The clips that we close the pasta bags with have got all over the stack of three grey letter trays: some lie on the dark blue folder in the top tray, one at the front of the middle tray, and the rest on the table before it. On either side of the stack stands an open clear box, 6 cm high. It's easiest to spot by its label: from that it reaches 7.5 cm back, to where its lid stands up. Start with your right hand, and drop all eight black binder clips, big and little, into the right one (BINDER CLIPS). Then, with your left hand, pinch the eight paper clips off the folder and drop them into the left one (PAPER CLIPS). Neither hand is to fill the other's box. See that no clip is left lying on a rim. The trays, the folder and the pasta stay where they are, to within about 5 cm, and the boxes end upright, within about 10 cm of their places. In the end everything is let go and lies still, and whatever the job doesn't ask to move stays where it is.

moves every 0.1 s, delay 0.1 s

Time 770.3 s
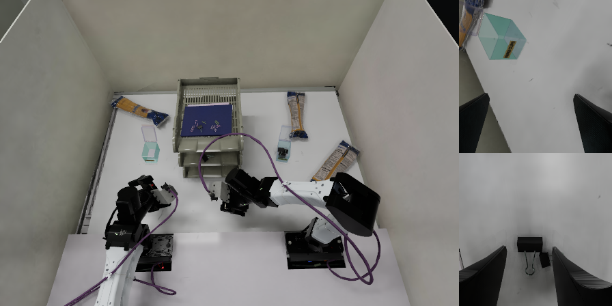C560 R500734324444582506508498600046 L425722343520546586543575450085

R500517501497500493500
R499508501499500497500
R498503502
R498501502
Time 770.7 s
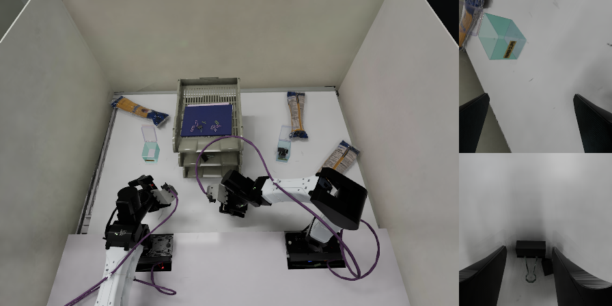C560 R500739324449586503508501600046 L425722343520546586543575450085

R498501502
R498501502
R498501502
R498500502500501501460
R498500502501501501460
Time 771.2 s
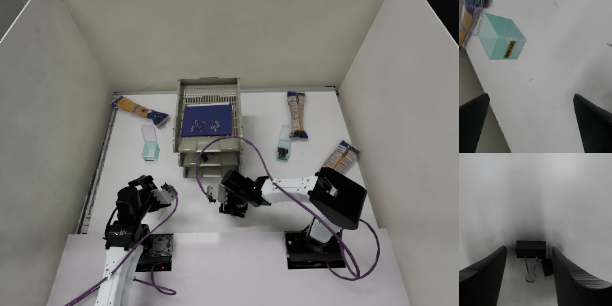C560 R500739324449586503508501600033 L425722343520546586543575450085

R498500502501501501467
R500502501500501500472
R500502501500501499472
R501501501500501499472
